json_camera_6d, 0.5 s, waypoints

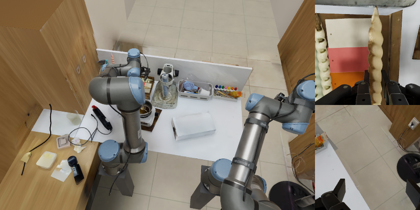R 640 14 1023, 32 21 92, 73 57 -38, 88. L -146 -139 1521, 0 57 82, -18 81 -56, 18. Camera 1265, 0 -57 -82
{"right": {"position": [0.640, 0.014, 1.023], "rotation": [0.604, -0.796, -0.025, 0.729, 0.566, -0.384], "gripper": 0.088}, "left": {"position": [-0.146, -0.139, 1.521], "rotation": [0.984, 0.149, -0.102, -0.180, 0.806, -0.563], "gripper": 0.018}}

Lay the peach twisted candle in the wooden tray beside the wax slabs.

{"right": {"position": [0.640, 0.014, 1.023], "rotation": [0.605, -0.796, -0.025, 0.729, 0.566, -0.385], "gripper": 0.088}, "left": {"position": [-0.151, -0.129, 1.521], "rotation": [0.983, 0.149, -0.103, -0.181, 0.808, -0.561], "gripper": 0.000}}
